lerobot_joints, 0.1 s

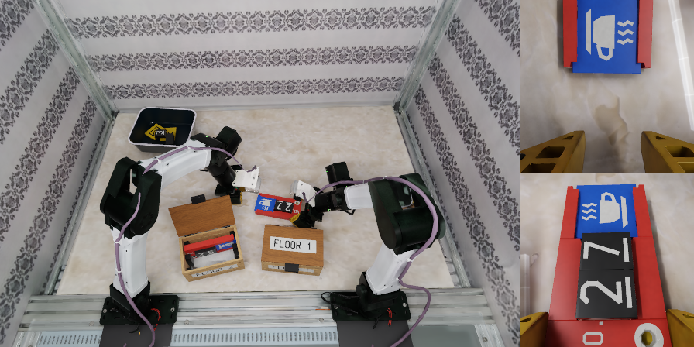R joints 11 99 38 -3 -45 -55, 287 -129 17, 16 75 -64, 98 -22 0, 70. L joints -32 117 87 -53 21 70, 321 39 53, -8 -36 -93, -98 21 0, 33. Camera -167 -41 893, 56 2 -83, -1 -100 -3
{"right_j1.pos": 11.5, "right_j2.pos": 99.1, "right_j3.pos": 37.9, "right_j4.pos": -3.2, "right_j5.pos": -45.0, "right_j6.pos": -54.6, "right_grip.pos": 75, "left_j1.pos": -32.1, "left_j2.pos": 116.9, "left_j3.pos": 87.4, "left_j4.pos": -52.8, "left_j5.pos": 21.4, "left_j6.pos": 69.5, "left_grip.pos": 35}

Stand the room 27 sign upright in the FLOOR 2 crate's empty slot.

{"right_j1.pos": 11.5, "right_j2.pos": 99.1, "right_j3.pos": 37.9, "right_j4.pos": -3.2, "right_j5.pos": -45.0, "right_j6.pos": -54.6, "right_grip.pos": 63, "left_j1.pos": -31.1, "left_j2.pos": 115.9, "left_j3.pos": 88.6, "left_j4.pos": -53.9, "left_j5.pos": 24.0, "left_j6.pos": 60.7, "left_grip.pos": 47}
